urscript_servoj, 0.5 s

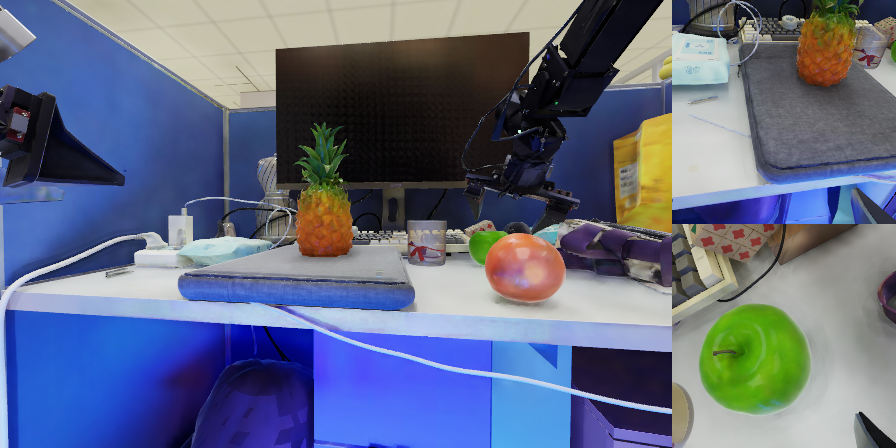R joints 0 113 83 -14 4 33, 540 -326 90, 69 -9 -72, -45 -83 -32, 87. L joints -16 15 1 3 9 -4, 240 213 127, 89 -40 -21, -38 -92 12, 88. Camera -30 -18 99, 100 1 -2, 1 -100 0
servoj([0.0002, 1.9747, 1.4472, -0.2443, 0.0720, 0.5719]) # right
rq_move(4) # right
servoj([-0.2705, 0.2627, 0.0212, 0.0535, 0.1519, -0.0735]) # left
rq_move(0) # left

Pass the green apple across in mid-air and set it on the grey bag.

servoj([0.0044, 2.0542, 1.5267, -0.2475, 0.0747, 0.5685]) # right
rq_move(0) # right
